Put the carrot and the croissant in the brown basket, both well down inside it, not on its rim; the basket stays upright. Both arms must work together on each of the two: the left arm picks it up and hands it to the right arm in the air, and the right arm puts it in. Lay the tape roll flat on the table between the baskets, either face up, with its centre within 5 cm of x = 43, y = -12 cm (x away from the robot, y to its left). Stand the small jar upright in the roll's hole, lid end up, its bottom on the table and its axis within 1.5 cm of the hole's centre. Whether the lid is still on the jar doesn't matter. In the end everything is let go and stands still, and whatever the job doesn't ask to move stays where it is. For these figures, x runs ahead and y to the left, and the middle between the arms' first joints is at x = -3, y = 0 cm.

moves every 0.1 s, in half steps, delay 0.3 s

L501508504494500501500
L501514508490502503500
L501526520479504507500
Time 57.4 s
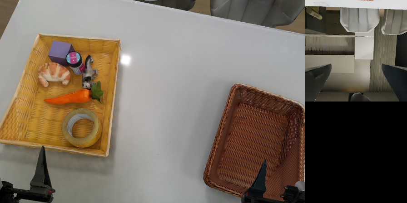C570 R570651274522521595402506521084 L441635283510510599401497510084

L502532528473506509500
L502540534469508512494
L503540536467510512494
L501542536467510512493
L503544536467510512500
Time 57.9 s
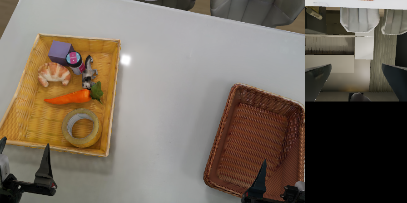C570 R570651274522521595402506521084 L441643287511529595401495513083

L502546534465508512495
L501546536463508513500
L500552532461508513495
L500558530459510513500
L500558528459510513495
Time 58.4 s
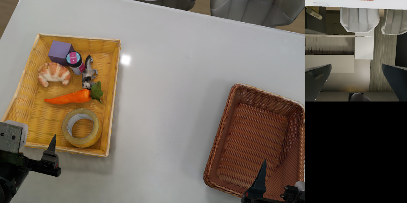C570 R570651274522521595402506521084 L441655296512557581403491521074

L498556529459508513500
L497558527459508513495
L499558526460508515500
L499558524459510513495
L499558524457508513500
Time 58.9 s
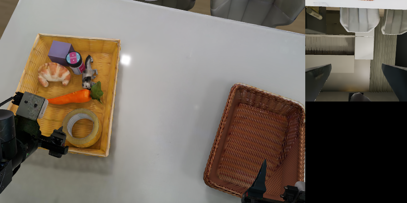C570 R570651274522521595402506521084 L442667305510581558405490531068

L499560520457508513495
L498560518455508514500
L496556517457508512495
L498550512461508511500
L499540504469506508500
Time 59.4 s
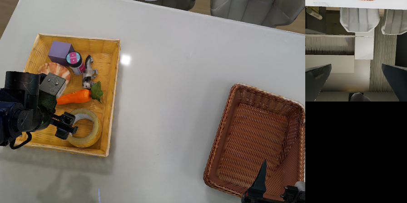C570 R570651274522521595402506521084 L442681314503596529408491539061

L498534500473506508500
L498530500477504507500
L498528500479504507500
L499524496482504504500
L498522496484504502500
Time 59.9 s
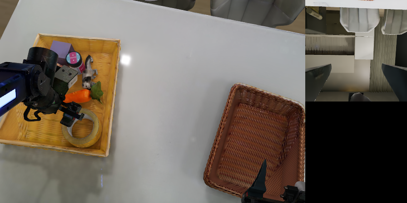C570 R570651274522521595402506521084 L443690320497600506411494545058

L497518494486502502500
L497518494486502504500
L498520496484502504500
L499520496486502504500
L499516490490502501500
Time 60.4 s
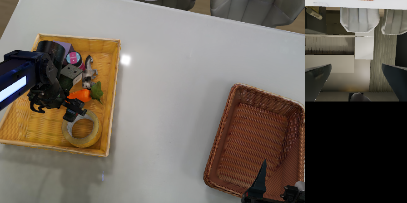C570 R570651274522521595402506521084 L443694322494600497412496547058

L499510490492502501500
L499508490494502501500
L499508490
L499510490
L499510490
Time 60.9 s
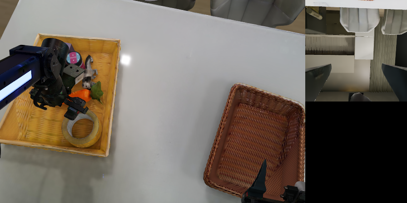C570 R570651274522521595402506521084 L443696323493599493412497548058

L499506492
L499504496
hold
hold
hold
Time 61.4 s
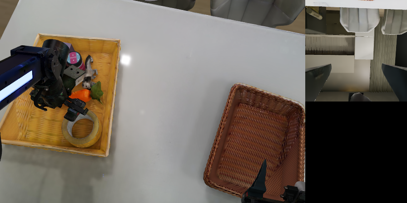C570 R570651274522521595402506521084 L443697322492599491412497548058

hold
L498510502505500495494
L497520504513500492494
L497542506523498487495
L498556512532498484500
L500568514536500481500
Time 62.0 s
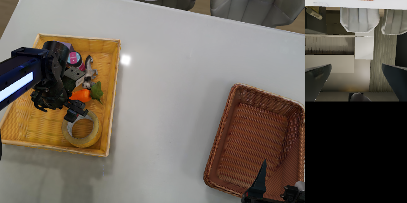C570 R570651274522521595402506521084 L442698321493599492413498548054

L500568516538500481500
L502550518528500486500
L502530516517500494500
L504512514510500497500
L503508508
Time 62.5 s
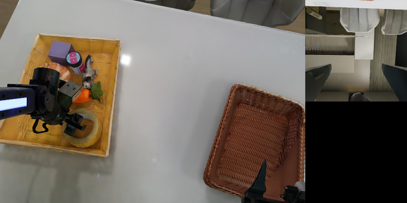C570 R570651274522521595402506521084 L441712319504599511412498547051

L502504502502500498460
L502502502502500498460
L502500504502500498462
L501500504502500498480
L500500502500500498483
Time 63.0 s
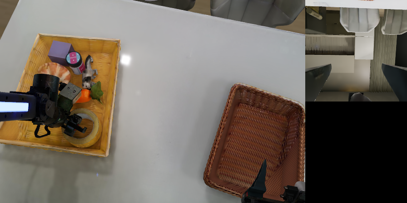C570 R570651274522521595402506521084 L441715321506599516412497547029

L500500502502500498483
L500500500502500498483
L501488504
L501478506
L502450514
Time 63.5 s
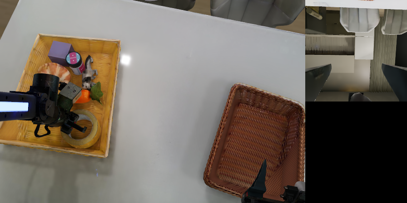C570 R570651274522521595402506521084 L441715321506598517412497547018

L503424524
L502410530
L501412524
L502436514
L501454508
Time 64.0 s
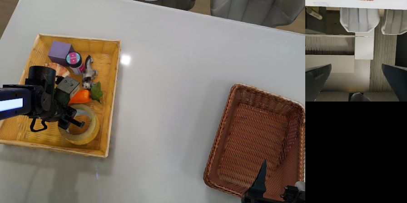C570 R570651274522521595402506521084 L441706323506598517412498547018

L501476504
L502486504
L503490506
L503490508
L503490508
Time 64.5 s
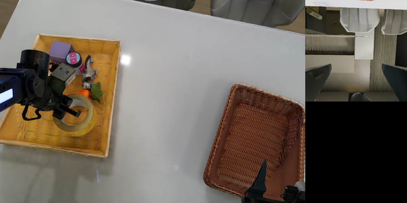C570 R570651274522521595402506521084 L441696326506599516412498547018

L503490508
L503492506
L502494504
hold
hold
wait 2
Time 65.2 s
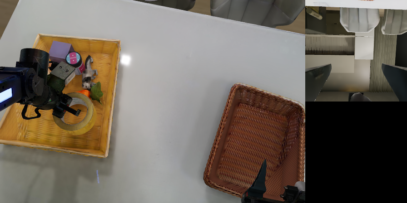C570 R570651274522521595402506521084 L441695326506598517412498547018

L517500504
L531500506
L554500509
L568504510
L567506508
L567506508
L566506510498494502490
L570504511498494502490
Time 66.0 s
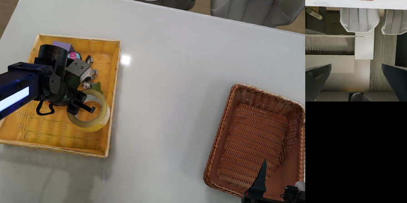C570 R570651274522521595402506521084 L453694329508598517413498549018

L543504507
L543506507
L552506510499496504490
L570506511
L549504506
